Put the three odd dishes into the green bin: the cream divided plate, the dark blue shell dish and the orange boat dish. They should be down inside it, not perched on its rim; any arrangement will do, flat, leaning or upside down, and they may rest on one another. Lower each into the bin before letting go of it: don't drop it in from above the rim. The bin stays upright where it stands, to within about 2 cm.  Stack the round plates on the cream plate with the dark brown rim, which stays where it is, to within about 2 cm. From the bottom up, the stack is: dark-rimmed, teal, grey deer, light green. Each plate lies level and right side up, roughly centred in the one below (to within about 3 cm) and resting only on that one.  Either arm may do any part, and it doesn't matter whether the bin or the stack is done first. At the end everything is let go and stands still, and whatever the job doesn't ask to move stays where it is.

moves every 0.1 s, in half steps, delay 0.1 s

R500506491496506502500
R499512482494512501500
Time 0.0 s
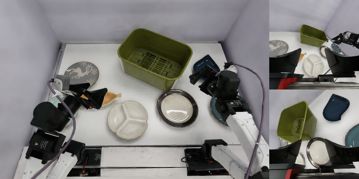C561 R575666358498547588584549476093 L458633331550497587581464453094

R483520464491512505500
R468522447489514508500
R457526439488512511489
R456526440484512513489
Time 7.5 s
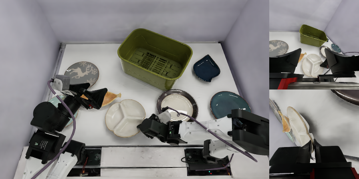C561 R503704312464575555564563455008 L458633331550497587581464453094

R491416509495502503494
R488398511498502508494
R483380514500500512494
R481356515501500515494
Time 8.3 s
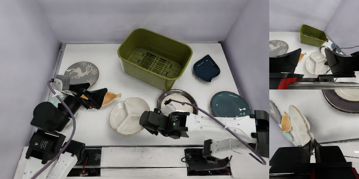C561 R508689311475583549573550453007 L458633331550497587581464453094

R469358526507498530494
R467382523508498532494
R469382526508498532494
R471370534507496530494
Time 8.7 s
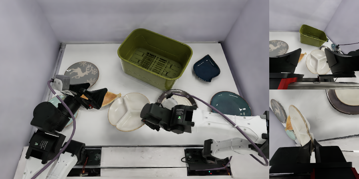C561 R508679312474583549573550454007 L458633331550497587581464453094

R469342547509494534494
R460350544512496539494
R461370533513496536494
R470382537511494533494 L504502498501502502500
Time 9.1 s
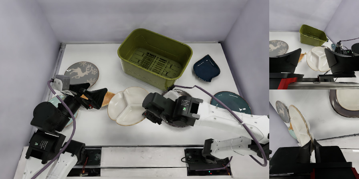C561 R508669317472583549573551455007 L458633331550497587581464453094

R476372552511494533494 L505504497502504504500
R475352575513496536494 L507506496503506505500
R466364567516498537494 L505506497502506504500
R462384548515494535494 L505506497502506504500
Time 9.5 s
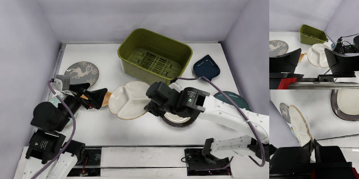C561 R510662322471582549572552455007 L458633331550497586580464452094

R470396546515492531494 L506524494502512517500
R478390560513492532494 L504544495504516528500
R481382570516494533494 L504550495503518530500
R483370582520496537494 L503564496502520540490
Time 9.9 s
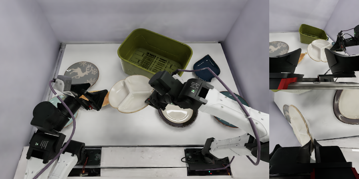C561 R511658328470583548573552455007 L458635331553499585581470449094

R485368581522492536494 L500568496504524548490
R487368585521490534494 L494574501503524555484
R491370592521492534494 L491582505502524558490
R494372592523490533494 L491590505499524557485
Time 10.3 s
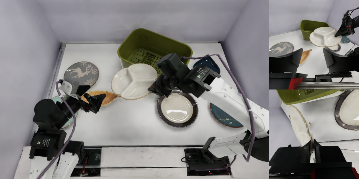C561 R514650339469581549571554455007 L457642331557509581582488444079

R493374591524490535494 L490590503501524556491
R494378590525488534494 L489590504500524555486
R493382588525488534494 L487588505500522555491
R493388588525488534494 L487584505499522553487
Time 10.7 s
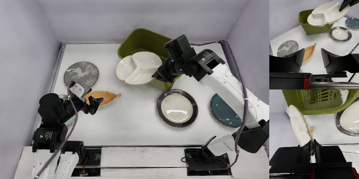C561 R519645352468580550568556453007 L455653333560524576577509437063

R496390589528488535494 L486582503499522553492
R498396592527490533494 L485578501500522550487
R501400593527492533494 L483576502500522550491
R501406598527498533494 L484578504500520550486
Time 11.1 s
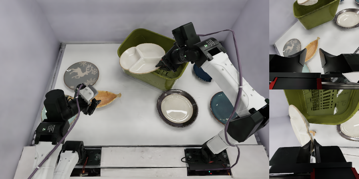C561 R524644365467580550566557452007 L453662334559538571567526431048

R503412597526500531494 L484576504500522550491
R503418592527506529494 L486578503500522550488
R503420592526508527494 L484576504499520548494
R505428593526512522494 L483576502499520548500
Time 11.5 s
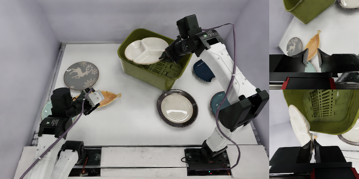C561 R529646377470581550563556446007 L451672336555551566553539425034

R506432599525516521494 L480576502497520549500
R505430588527514520494 L482562501498516542500
R506440586526512513494 L484560500498518542500
R504450587526508511494 L487558501499520544500
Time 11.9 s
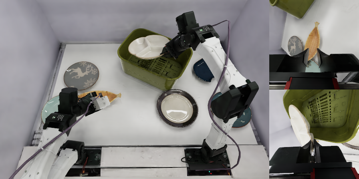C561 R532651387475583550560554440007 L449681337549563561537548420032

R499442581528504510494 L488552500499518539500
R492454584532498508494 L493550499498516530500
R487462585535492506494 L495544503500514525500
R482464588537488505494 L500540504500514521500
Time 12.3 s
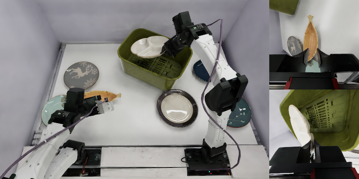C561 R533659394482586548561548437007 L449688337542572555522551417032

R476472589538486507494 L502534504499510514500
R470476587540486510494 L503530501498508508500
R467476582541486512494 L501526497497504504500
R467482568540488515494 L501516497
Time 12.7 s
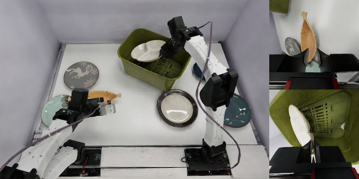C561 R533670400485587546566543439007 L449694337540576551515549414032

R466494559535488515494 L502510499
R469498551532490517494 L502508499
R471488548532492517494 L501508497
R473482547530494518494 L501508497
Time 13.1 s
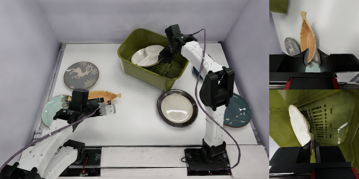C561 R533683401487588545569541441007 L449694337540576551515549414032

R477482545527494515494 L500508496
R479488541524494514494 L500508496
R481506536520494512494 L500508496
R484530525514496508514 L502508495
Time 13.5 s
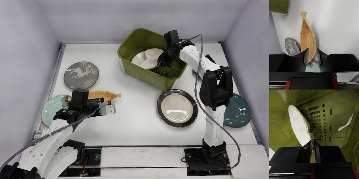C561 R533689402486588546569542441007 L449694337540576551515549414032

R492550511505496504500 L502508495
R498546496496496500513 L501508497
R495526496495496498500 L501506497
R504486491498494501500 L501506497
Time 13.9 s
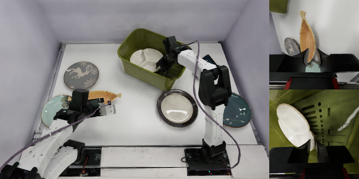C561 R533699400488589544570539440020 L449695337540577551514549414032

R515458478496494502500 L501506497
R520438473497494504500 L501506497
R519422472498494505500 L501504497
R519410476501494506500 L501504497
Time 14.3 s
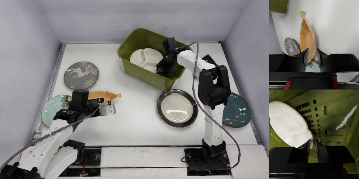C561 R534700398489591540571535439020 L449695337540577551514549414032

R519412480504496507500 L501504497
R517420489505496509500 L501504497
R512426493505496509500 L501504497
R506430499508494510500 L501504497
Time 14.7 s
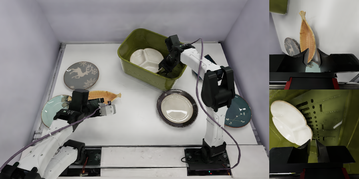C561 R537695395490592538571534439020 L449695337540577551514549414032

R500428504510494510500 L502504499
R497422511513496511500
R495416516516496512500
R493414517516496512500
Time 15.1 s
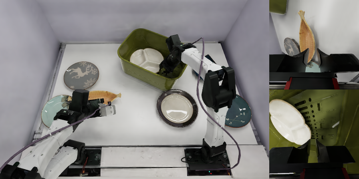C561 R537694394490592537572532438020 L449695337539577550514549414032

R494420515516496512500
R497428511513496511500
R496434509513496511500
R498436508512496509500
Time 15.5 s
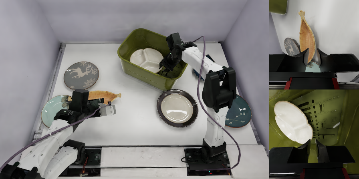C561 R537692394489592538572534439020 L449695337540577551514549414032

R496436509512496509500
R496436509512496509500
R497436511512496509500
R497436511513496511500
R497436511513496511500
R497436511513496511500
R497436511513496511500
R497436511513496511500
R497436511513496511500
R497440511512496509500
R499456510510498506500
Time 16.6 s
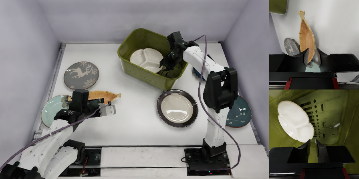C561 R537687395487590541571537440020 L449695337540577550514549414032

R498482505
R499506498
R499514498
R499514498
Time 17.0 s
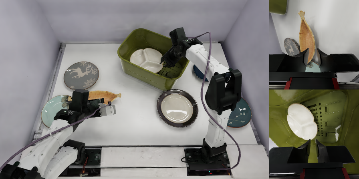C561 R537682396485588545571541442020 L449695337540577550514549414032

R499514498
R499514498
R499514498
R499514498
R499514498
R499512498
R507510485490498494500 L502502512505492497500
R515506469484496491500 L506502528511486496500
R528486451479490482500 L510514535513484495500
R539464442477486474500 L510520543513484495500
R537462448481486474500 L503516539511486496500
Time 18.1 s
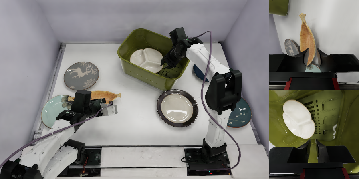C561 R538681392486591539574536443020 L451698338541575553516551416032

R546456447484484470505 L498516538508490498500
R551456443484480466505 L495516537508494498500
R550452445486480467500 L494512535506496499500
R551444452491478466500 L491520525
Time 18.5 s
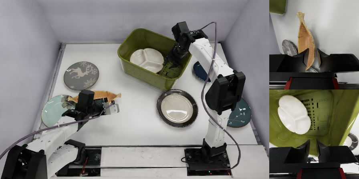C561 R543672386493594534582525448024 L452703342540575553518551416032

R553448451492478465500 L489518522501498502500
R555450447494476464500 L489514517
R560450447499476464500 L491512516501498502500
R565456444501476465500 L493506515502498499494
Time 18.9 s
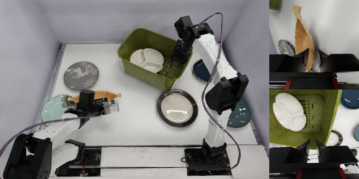C561 R549665382501595532589513457025 L451707343539576552518549415032

R569454442505478468500 L493504513502498499494
R573472437504478466500 L494504506503496501479
R577492437501480465500 L496500500503496501482
R578514443499480462500 L495500496501496502479
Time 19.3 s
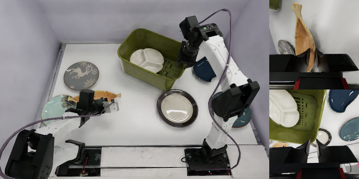C561 R556659373509594534595502468025 L451708345539576553519549415017

R579524452501480461500 L494498494502496504488
R574532457502480462505 L494500489497496504491
R574534460504482461505 L492510481489496504494
R572536461504482461500 L491494484489494504494
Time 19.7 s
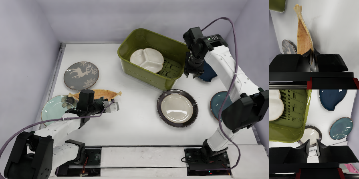C561 R566664362520593532597486480027 L451706346539573556519554418007

R571538463504484461500 L492482486487494505494
R568542463504484461500 L496454489483492507494
R567544463503484460500 L500428496483490507494
R561540469502484462500 L507404512489490506494
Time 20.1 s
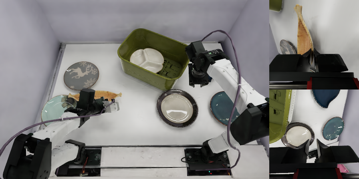C561 R575672353531589533595471490029 L451705344538577551518548414007

R553536476504486466500 L511390528498490505494
R545530482503486469500 L513394532503490505494
R542530481504488470500 L516400534505490504494
R540528481503488471500 L520408537506492503494
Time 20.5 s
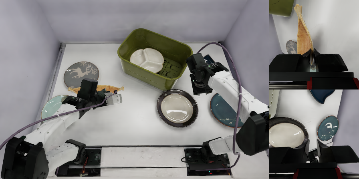C561 R582679347540585534591459498029 L455691347537579550518546413007

R540528478503488471500 L521408543508492502494
R533520484503492476500 L516424537508492502494
R532524480502490474500 L519420540512494500494
R534532475501488472500 L526418543515496499494
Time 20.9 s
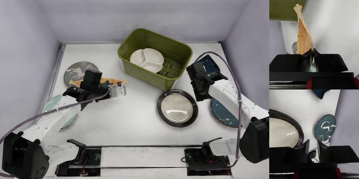C561 R587684343545582536587451503029 L460681352537578550518547413007

R531530474499488473500 L522424540515496499494
R533530473499488473500 L520434537518498499494
R532526480502490474500 L512450530516498500494
R527522483502492478500 L506460524513498499494
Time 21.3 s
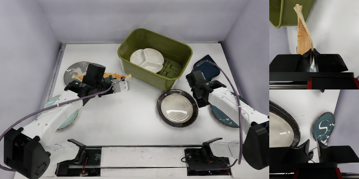C561 R590689338550579536582443510029 L464675355539577551517549414007

R525522484501494481500 L502460524513496499494
R520518491502494483500 L500458525513496499494
R519520489502494483500 L500456525515496499494
R520518487500496484500 L500456525515496499494
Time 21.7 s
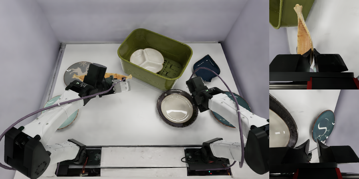C561 R593694335553576538578439514029 L465675355539577551516549414007

R518514490499498487500 L499458523513494499494
R516510491500500488500 L499458523513494499494
R516510491500500488500 L499458523513496499494
R517512489499502489500 L499458523513496499494
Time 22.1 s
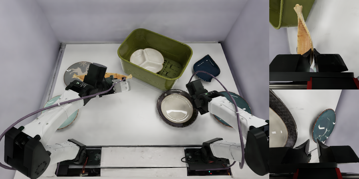C561 R594696333554575538576438516029 L465675355539577551516549414007

R517510486499502489500 L499458523513496499494
R517508489499502489500 L498460522513494499494
R515506490499502489500 L498460522513494499494
R516502491499504489500 L496460523513494499494
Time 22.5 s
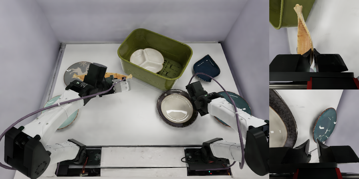C561 R595698332554575537576437518029 L465675355539577551516549414007

R514500492500504491500 L496460523513496499494
R514500492500504491500 L496460523513496499494
R514500492500504491500 L496460523513494499494
R514500492500504491500 L496460523512494498494
R514500492500504491500 L496460523512494498494
R512500493500504491500 L496460523513496499494
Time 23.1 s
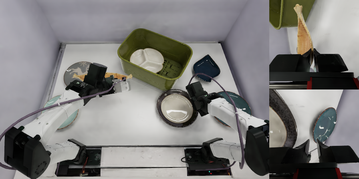C561 R595698332555575537575436518029 L465675355538577551516549414007

R509500495501502493500 L496460523513496499494
R505500497 L496460523513496499494
R504502498 L496460523512494498494
L496460523513494499494
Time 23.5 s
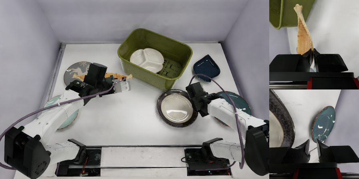C561 R596698331557573537573434517029 L465675355539577551516549414007

L498464522512496498494
L496470518511496499494
L497472515511496499494
L498470517511496499494
L498470517511496499494
L495472516511494499494
L495470516511496499494
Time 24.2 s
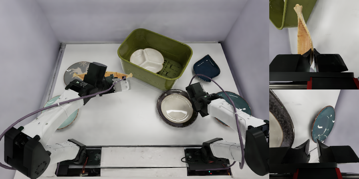C561 R597698331558573537573434517029 L466674356539576552516550415007

L495472516511496499494
L496470518511496499494
L498470517511496499494
L497470515511496499494
L497472515511496499494
L496470518511496499494
L495472516511496499494
L495470516511496499494
L498472517511496499494
L498472517511496499494
L497470515511496499494
L497472515511496499494
L498472517511496499494
L498470517511496499494
L495472516511496499494
L495472516511496499494
L496470518511496499494
L497472515511496499494
L497472515511496499494
L498470517511496499494
L497470515511496499494
L497472515511496499494
L495472516511496499494
L496470518511496499494
L495472516511496499494
L497472515511496499494
L500452525513492499494
L503432535519488501494
L517418543517486502494
L531414544513488502494
L543416545510490501494
L548418547510492501494
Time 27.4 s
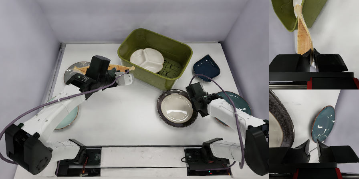C561 R597698331558573537573434517029 L470664361538573557518555418007

L549418548512494500494
L551416552516494500494
L548424554517494502494
L546432555518494504494
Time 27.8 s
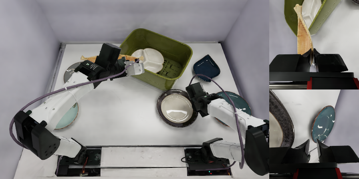C561 R597698331558573537573434517029 L480654368539571559517558420007

L546444559518496508494
L548452563517496511494
L552464565515496510494
L554472566513496511494
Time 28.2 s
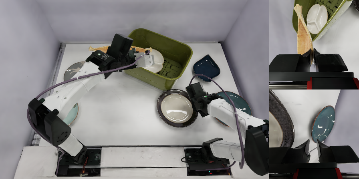C561 R597698331558573537573434517029 L490649376537569562514562423007

L551482563512496509494
L550486562509496509494
L549488560510496506494
L551486563513496502494
